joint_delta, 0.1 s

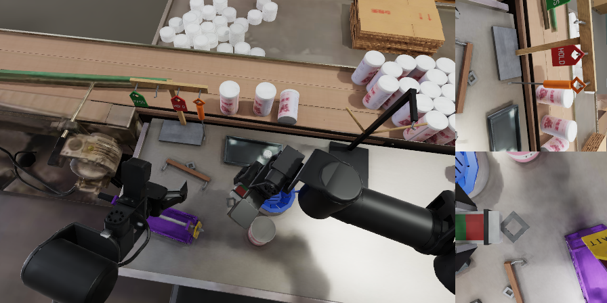R joints -60 -35 80 -116 26 16 71, 371 21 118, 11 32 -94, 46 82 33, 34. L joints 22 13 10 -161 22 79 4, 355 226 173, 80 -12 -58, -16 -99 -2, 107. Camera 156 37 785, 42 6 -90, 14 -99 0

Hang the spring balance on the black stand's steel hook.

R576389434406470557391466
